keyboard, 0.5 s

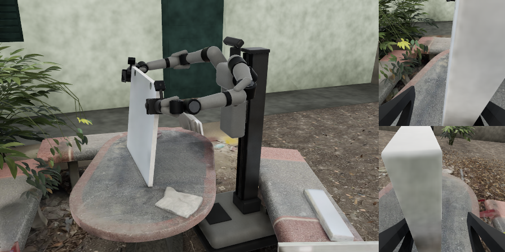R -333 429 1919, 17 21 -96, -97 -12 -19, 56. L -165 442 1479, -47 22 86, 88 9 46, 56. Camera 839, 0 34 94, 100 0 0

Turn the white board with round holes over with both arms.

R> a8 f55 s5 k3 l1 x1 L> a10 f52 s1 i3 j1
